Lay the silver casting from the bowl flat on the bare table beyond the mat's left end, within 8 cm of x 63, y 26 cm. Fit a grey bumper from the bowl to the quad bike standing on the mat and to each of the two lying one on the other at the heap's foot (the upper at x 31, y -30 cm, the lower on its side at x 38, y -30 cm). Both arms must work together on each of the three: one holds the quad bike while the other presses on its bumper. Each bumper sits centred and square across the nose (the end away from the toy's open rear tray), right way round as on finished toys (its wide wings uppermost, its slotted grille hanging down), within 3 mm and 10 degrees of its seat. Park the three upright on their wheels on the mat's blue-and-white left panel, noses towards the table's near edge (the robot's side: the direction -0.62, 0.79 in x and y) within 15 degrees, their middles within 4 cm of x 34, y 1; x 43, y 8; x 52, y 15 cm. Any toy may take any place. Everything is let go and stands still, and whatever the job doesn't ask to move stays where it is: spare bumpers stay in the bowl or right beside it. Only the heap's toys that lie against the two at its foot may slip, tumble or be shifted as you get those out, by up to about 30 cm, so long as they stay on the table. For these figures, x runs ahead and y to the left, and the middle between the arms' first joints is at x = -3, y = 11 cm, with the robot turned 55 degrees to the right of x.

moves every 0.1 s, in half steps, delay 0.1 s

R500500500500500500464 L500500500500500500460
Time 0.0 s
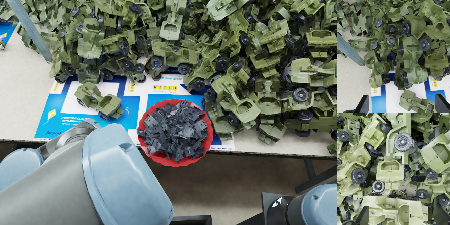C558 R614581364506589545599499489088 L413578386506588547599500487087

R500500500500500500464 L500500500500500500460
R500500500500500500464 L500500500500500500460
hold
R500500500500500500477 L500500500500500500460
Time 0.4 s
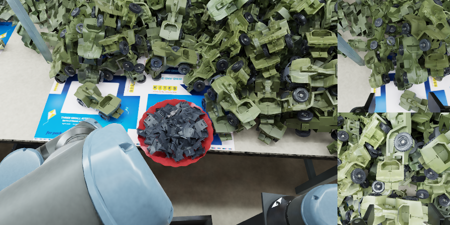C558 R614581364506589545599499489068 L413578386506588547599500487065

R500500500500500500491 L500500500500500500463
L500500500500500500473
L500500500500500500473
L500500500500500500487
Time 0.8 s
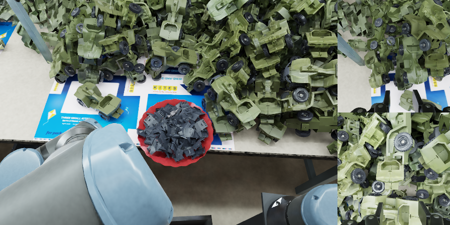C558 R614581364506589545599499489052 L413578386506588547599500487027

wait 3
L505504503500502500500
L520516509495506497500
L542534519491512493500
L572560530484520491500
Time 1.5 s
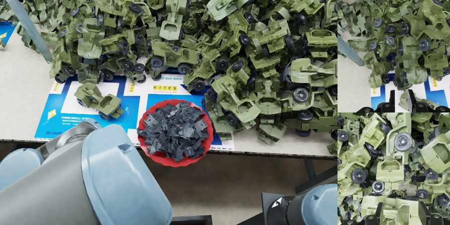C558 R614581364506589545599499489052 L413579386506588546599500486020

L604586539476528488500
L641610541469536487500
L676634535463542486500
L709656521458548489500
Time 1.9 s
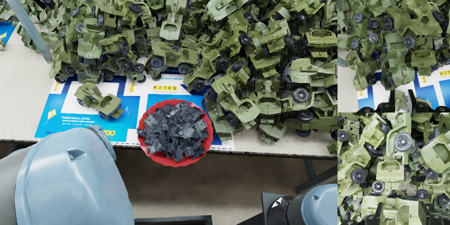C558 R614581364506589545599499489052 L425588390515592537597494476020

L670626509466538492500
L687638490463540496500
L703650467462542501500
L663620468468534501500
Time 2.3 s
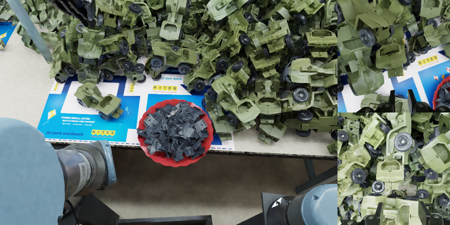C558 R614581364506589545599499489052 L447604392524595519591485461020

L683636444465538506500
L691648418463542510500
L652620429471534509500
L660630405469536511500
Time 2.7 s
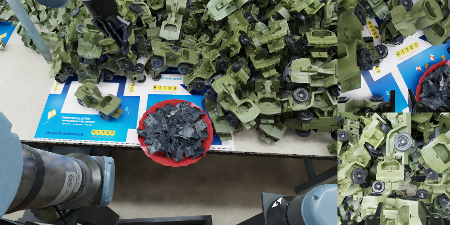C558 R614581364506589545599499489052 L469620387524597501584480450020

L657634388472538515500
L655638372472538517500
L641632366475538519500
L617614376478532516500
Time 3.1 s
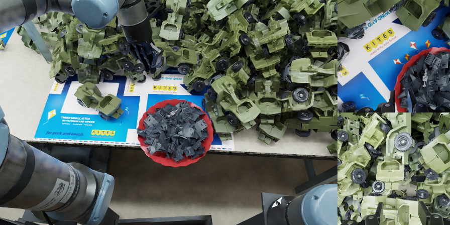C558 R614581364506589545599499489052 L488636375517597486577478440020

L585588402484524513500
L554558434490516510500
L530534460493510505500
L515518479496504503500
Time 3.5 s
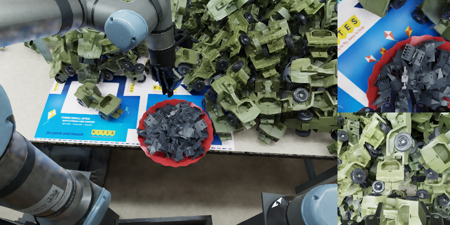C558 R614581364506589545599499489052 L500647362510597477571477433020

L507510491
L503506495
L502504498
hold
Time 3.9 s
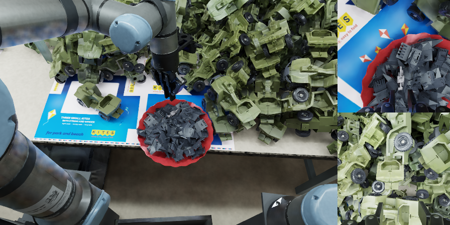C558 R614581364506589545599499489052 L501649360509597476570477433020

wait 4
L502520498
L508568486
L514614473502502500500
L513624467
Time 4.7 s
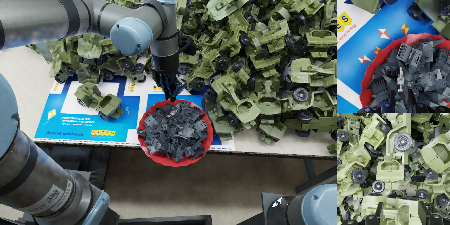C558 R614581364506589545599499489052 L501652360509597476570477433020

L509600470
L506566479
L504536487
L501518494
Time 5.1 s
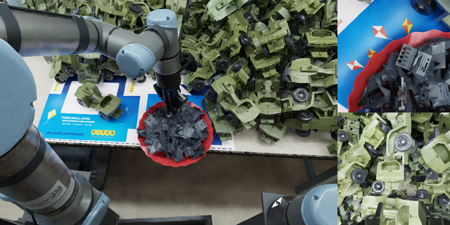C558 R614581364506589545599499489052 L503664356509597477570477432020

L502508498
hold
hold
hold
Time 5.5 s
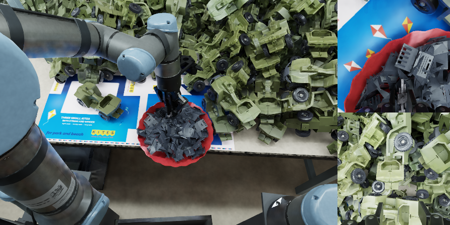C558 R614581364506589545599499489052 L503666356509597477570477432020

hold
hold
L500498500500500500480
L500498500500500500480
L500498500500500500480
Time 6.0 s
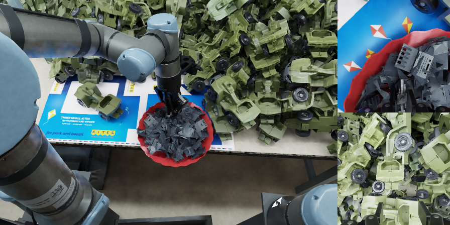C558 R614581364506589545599499489052 L503666356509597477570477432020

hold
L500498500500500500486
L500498500500500500486
L500500500500500500486
hold
L499480504
L497442509
L496422511
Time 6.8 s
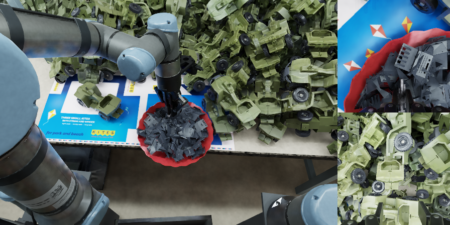C558 R614581364506589545599499489052 L503665356509597476570477432014

L495430509
L497450507
L496472503
L498486502
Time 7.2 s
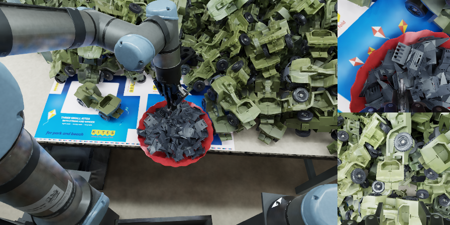C558 R614581364506589545599499489052 L503657357509597476570477432014

L498494502
hold
hold
hold
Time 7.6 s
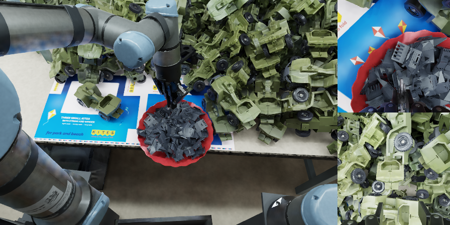C558 R614581364506589545599499489052 L502656357509597476570477432014

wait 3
L494498503
L476492516502496500490
L447482535504490499490
L410468556504482499490
L371456573506476499490
L332444584508468499490
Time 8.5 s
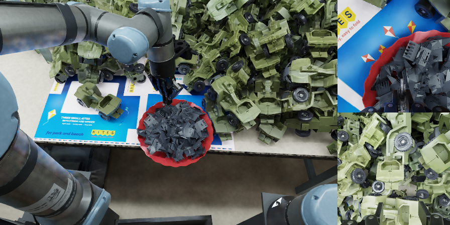C558 R614581364506589545599499489052 L497654361510597478572478434014

L295436584510462500490
L268432577511456502490
L312446553509466503490
L299446537509462503490
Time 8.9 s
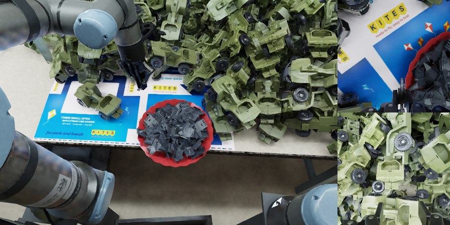C558 R614581364506589545599499489052 L474647372513598484581480445014

L286446519509460505490
L265444500511454504490
L249444478511448506490
L251446456510446508490
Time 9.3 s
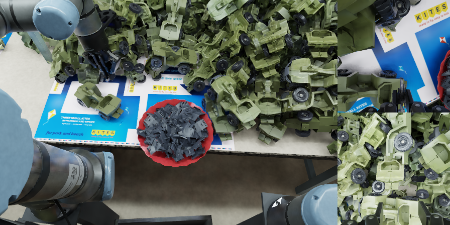C558 R614581364506589545599499489052 L449640376513599490589483458014

L265452433508446509490
L287460417506448509490
L313468404506450509490
L343474401504454510490
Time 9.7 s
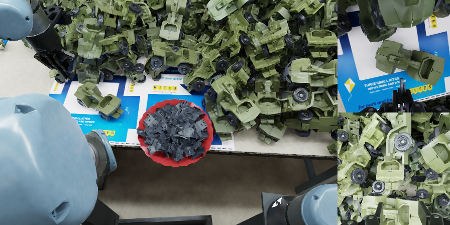C558 R614581364506589545599499489052 L420633369511599497597488479014

L372482404504458510490
L400486412501464508490
L425492428501470506490
L448496446501478504490
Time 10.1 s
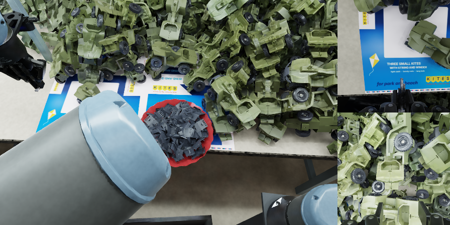C558 R614581364506589545599499489052 L402631358508600500600492496014

L470498465500486502490
L484500478500492502490
L492500489
L497502494
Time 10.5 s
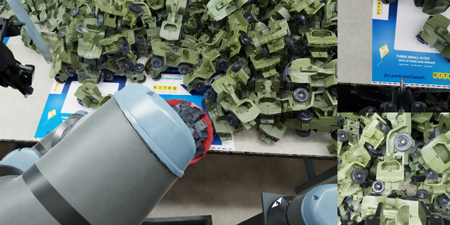C558 R614581364506589545599499489052 L397630353506600501600494503014

hold
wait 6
L493504505
L470516515498496500490
L438538531498492500490
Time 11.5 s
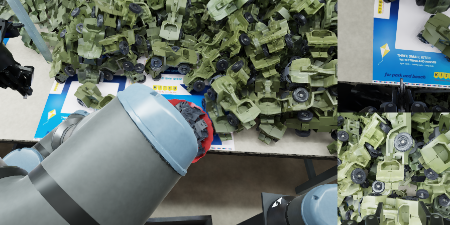C558 R614581364506589545599499489052 L397630353506600501600494504014

L403566547498486502490
L368596557496480503490
L344626561497476505490
L331652557497474505490
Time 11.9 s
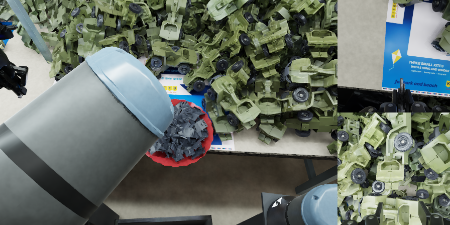C558 R614581364506589545599499489052 L387637358505600500599495509014

L332672547497472507490
L341682533497472507490
L359682520497472507490
L382670508497474505490
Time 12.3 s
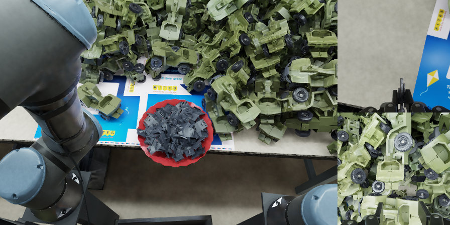C558 R614581364506589545599499489052 L367656364503600500598497520014

L406646498497478505490
L434610495498484502490
L461574495498490502490
L477544496500494500490
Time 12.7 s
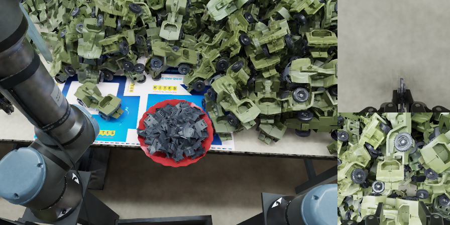C558 R614581364506589545599499489052 L354674365501600499596500529014

L489522498
L496512499
L498506498
hold
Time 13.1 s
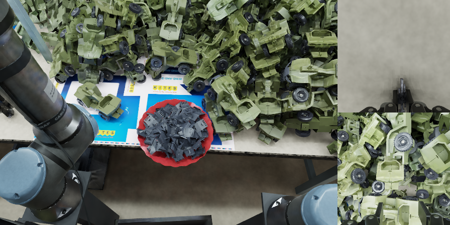C558 R614581364506589545599499489052 L352678364501600499595500531014

hold
hold
hold
L500498500500500500514
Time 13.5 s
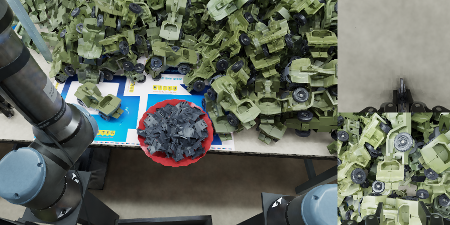C558 R614581364506589545599499489052 L352678364501600499595500531014

L500498500500500500508
L500498500500500500508
L500498500498500500508
hold
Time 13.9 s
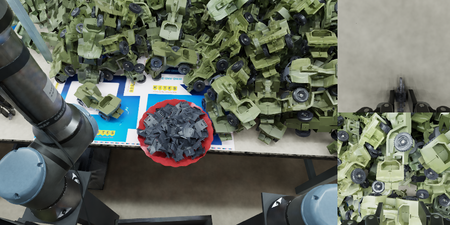C558 R614581364506589545599499489052 L352678364501600499595499531022

hold
hold
hold
hold
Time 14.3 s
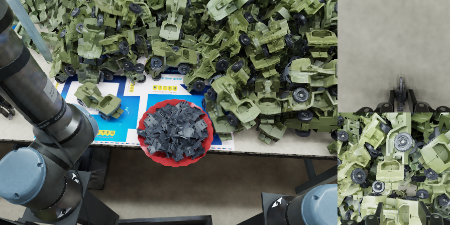C558 R614581364506589545599499489052 L352678364501600498595500531022

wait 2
L502492502
L505466503
L513428504
L523386502
L538348497
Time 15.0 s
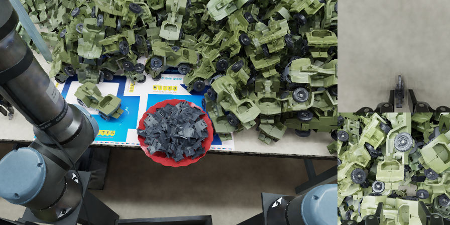C558 R614581364506589545599499489052 L353674365501600498595500531022

L557320490
L574308481
L585312473
L586334469
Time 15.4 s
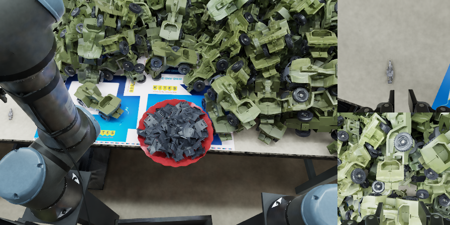C558 R614581364506589545599499489052 L358654364501600498595500531022

L572372471
L551416477
L532452486
L517476493
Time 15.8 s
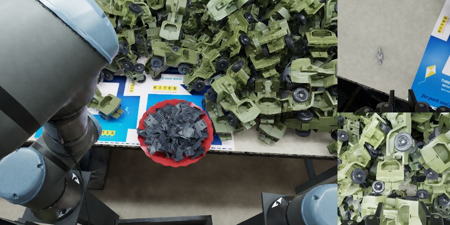C558 R614581364506589545599499489052 L367638361501600498595500531022

L508490497
L504496499
hold
hold
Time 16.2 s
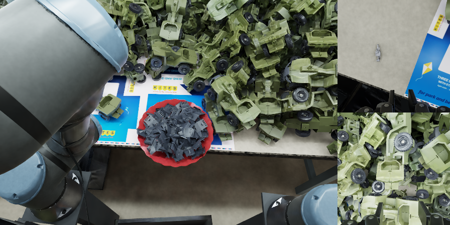C558 R614581364506589545599499489052 L368636360501600498595500531022

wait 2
L507502505502502500500
L529506515502506498500
L566510531505512495500
L612518548505520491500
L662526559506528487500
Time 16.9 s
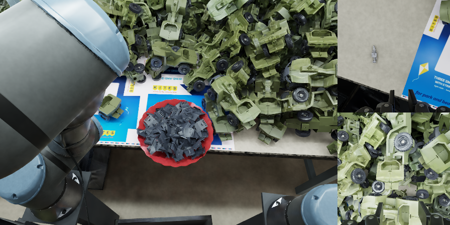C558 R614581364506589545599499489052 L372636362502600499596499529022

L709532559507536483500
L752536550506544477500
L704528532503536481500
L728530514503540479500
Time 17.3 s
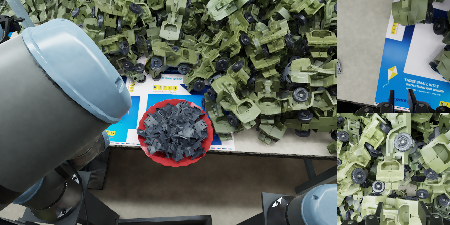C558 R614581364506589545599499489052 L394639369508600501598492515022

L748532488498542478500
L700526482499534482500
L726528457496538478500
L737528429494542477500
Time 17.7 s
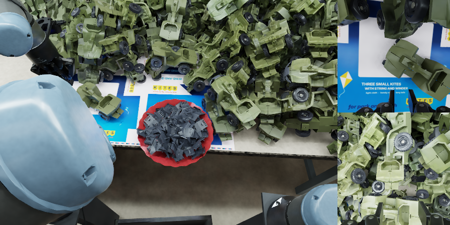C558 R614581364506589545599499489052 L421642370517599500599483499022

L754530397490546475500
L702524410491538481500
L694522389489538482500
L679520374487536484500
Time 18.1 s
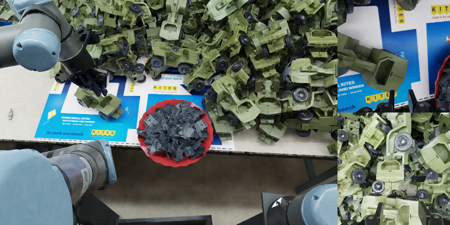C558 R614581364506589545599499489052 L449646361525597493595474483022

L671520359487538484500
L654518356485536486500
L623516367488530488500
L588512396490522492500
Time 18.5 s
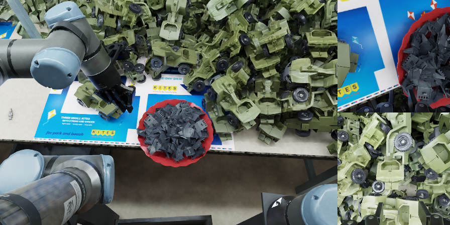C558 R614581364506589545599499489052 L470648346530594484590467470022

L555510430493514495500
L531506458495508497500
L516504477
L506504489
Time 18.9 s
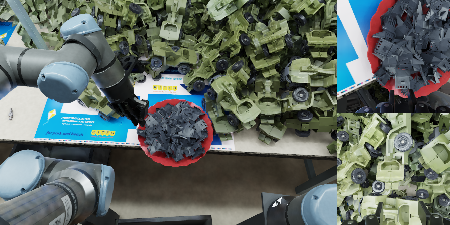C558 R614581364506589545599499489052 L478649336531593479586463465022

L503502493
L501502496
hold
hold
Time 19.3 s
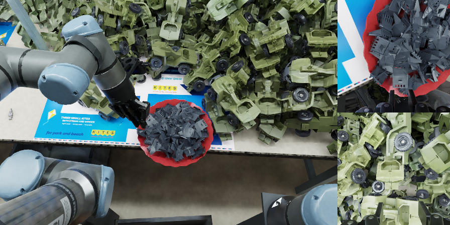C558 R614581364506589545599499489052 L479649335531592478586463465022

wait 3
L506518499
L521556490498502500500
L535594480496504499500
L538602473494506499500
L530582475496504499500
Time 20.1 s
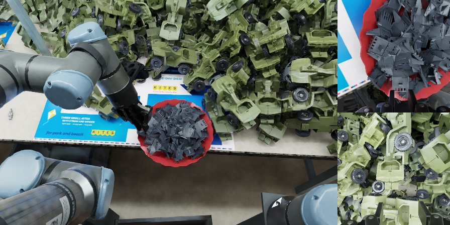C558 R614581364506589545599499489052 L481654334531592477586462465022

L519554482
L510530488
L505514495
L502506498
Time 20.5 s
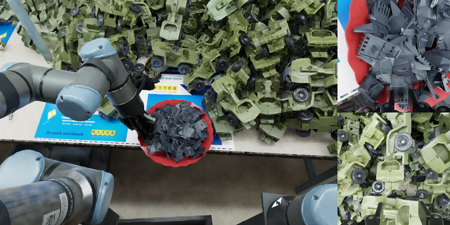C558 R614581364506589545599499489052 L484662331531592475585461464022

hold
hold
hold
hold
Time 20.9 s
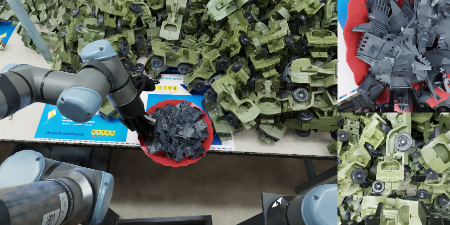C558 R614581364506589545599499489052 L484663331531592475585461464022

L500500502500500500478
L500500502500500500478
L500500502500500500478
hold
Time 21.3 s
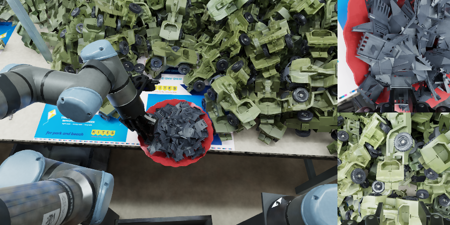C558 R614581364506589545599499489052 L484663331531592475585461464014

L500498500500500500493
L500498500500500500494
L500498500500500500494
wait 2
L498486502
L493452509
L488420512
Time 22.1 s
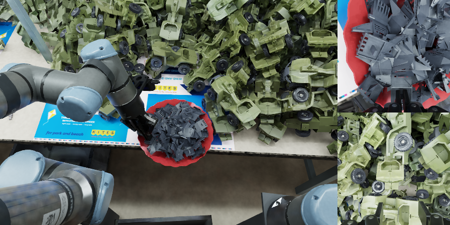C558 R614581364506589545599499489052 L484662331531592475585461464006

L484410513
L487428508
L490452504
L494474501
